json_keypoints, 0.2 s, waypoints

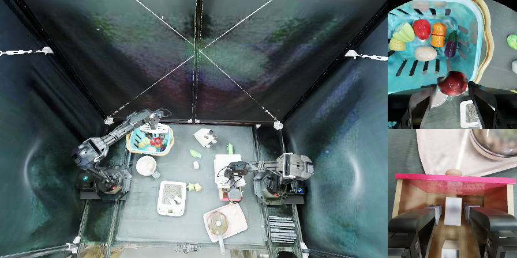R -51 -220 49, -52 -9 -85, -10 99 -5, 30. L 216 205 194, -17 -6 -98, -12 -99 8, 43. Camera -208 12 1220, 44 -1 -90, 2 -100 2
{"right": {"points": [10.8, -209.1, 150.7, -49.0, -245.1, 49.9, -53.9, -195.1, 47.4]}, "left": {"points": [236.2, 211.6, 311.6, 212.3, 173.3, 196.1, 219.6, 235.8, 191.1]}}

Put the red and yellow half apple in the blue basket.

{"right": {"points": [10.7, -208.9, 150.7, -49.1, -244.8, 49.9, -53.9, -195.1, 47.4]}, "left": {"points": [229.0, 268.3, 266.8, 218.9, 255.7, 147.5, 221.1, 275.5, 146.9]}}
